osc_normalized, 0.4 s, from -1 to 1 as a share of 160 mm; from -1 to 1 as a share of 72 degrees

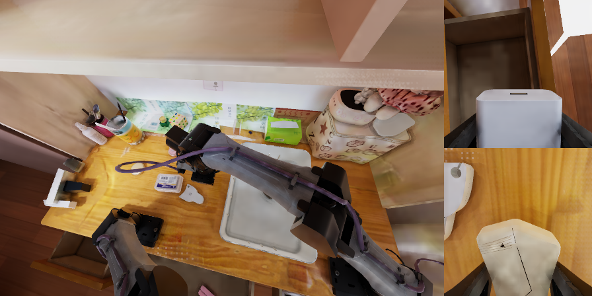R 204 134 244, 4 12 -99, 100 -1 4, 43. L -167 -250 221, 0 -52 -85, -99 10 -6, 55. Camera 52 5 744, 46 17 -87, 19 -98 -9

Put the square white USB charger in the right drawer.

[-0.003, -0.064, -0.207, -0.026, 0.003, -0.008, 1.00, 0.090, -0.108, -0.403, -0.031, 0.011, 0.014, 0.68]
